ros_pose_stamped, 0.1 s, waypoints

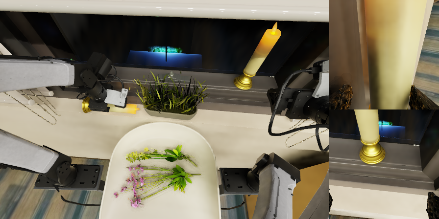R 190 -349 240, 84 1 -54, 1 -100 -1, 94. L 282 234 46, 26 6 -96, -96 6 -26, 58. Camera -79 -23 573, 54 2 -84, 2 -100 -1
right_pose: {position: {x: 0.1896, y: -0.3486, z: 0.2401}, orientation: {x: -0.877, y: -0.004, z: -0.481, w: 0.006}}
right_gripper: {position: 0.0940}
left_pose: {position: {x: 0.2818, y: 0.2339, z: 0.0462}, orientation: {x: -0.682, y: 0.719, z: -0.067, w: 0.118}}
left_gripper: {position: 0.0582}

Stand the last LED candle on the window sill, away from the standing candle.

right_pose: {position: {x: 0.1896, y: -0.3485, z: 0.2402}, orientation: {x: -0.876, y: -0.004, z: -0.481, w: 0.006}}
left_pose: {position: {x: 0.2752, y: 0.2366, z: 0.0288}, orientation: {x: -0.680, y: 0.723, z: -0.057, w: 0.111}}
